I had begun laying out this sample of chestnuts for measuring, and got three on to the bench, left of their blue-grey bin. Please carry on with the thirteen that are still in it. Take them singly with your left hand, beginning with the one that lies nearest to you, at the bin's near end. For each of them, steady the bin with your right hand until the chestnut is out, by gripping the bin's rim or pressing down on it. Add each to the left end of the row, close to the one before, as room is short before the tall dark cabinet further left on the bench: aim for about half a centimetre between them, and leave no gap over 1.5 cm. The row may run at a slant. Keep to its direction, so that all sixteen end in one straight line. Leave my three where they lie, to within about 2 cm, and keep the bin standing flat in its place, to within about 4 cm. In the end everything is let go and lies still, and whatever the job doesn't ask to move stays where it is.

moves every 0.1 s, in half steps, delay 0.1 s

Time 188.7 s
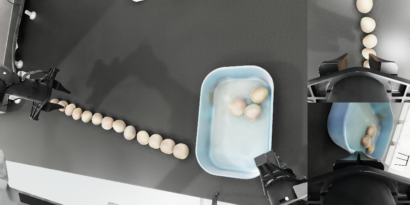C556 R470658263468558575475419553000 L323657314498600503452502412045

L590508479492506494500
L591510478492506494500
L590510479490506495500
L590510479492506497500
L591512478492506497500
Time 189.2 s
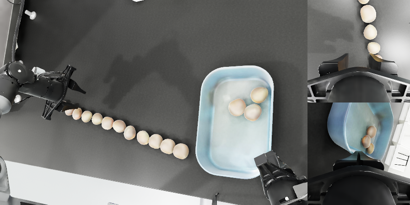C556 R470658263468558575475419553000 L341656311499600501446500416045

L590512476492504497500
L590512476492504497500
L590512476492504497500
L589514475492506497500
L589514475492506497500
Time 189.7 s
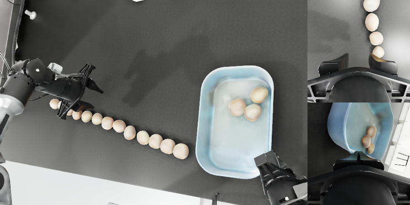C556 R470658263468558575475419553000 L359654308499600500440499420045

L589514475493506498500
L589514475493504498500
L590514473493504498500
L589516475493504498500
L589516475493504498500
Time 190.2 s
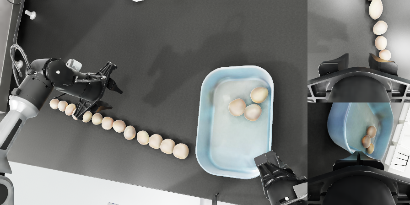C556 R470658263468558575475419553000 L377653305498600501434499425045

L587516473494504497500
L589514475494504497500
L589512478496504498500
L587510479497504497500
L588512480497506497500
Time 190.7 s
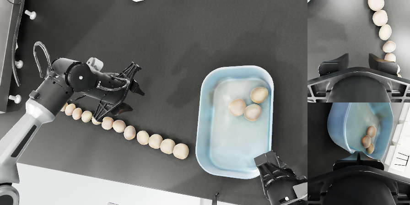C556 R470658263468558575475419553000 L395652301499600502430501429045

L587514482496506498500
L590516482496506498500
L590518482496504498500
L588520480494504497500
L587520482496504496500
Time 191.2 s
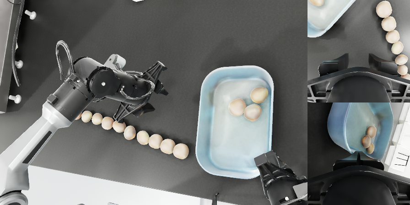C556 R470658263468558575475419553000 L413650299502600506425506434045

L588520480496506496500
L587518482497506497500
L590518482497506497500
L590518482499504496500
L587520482499504496500
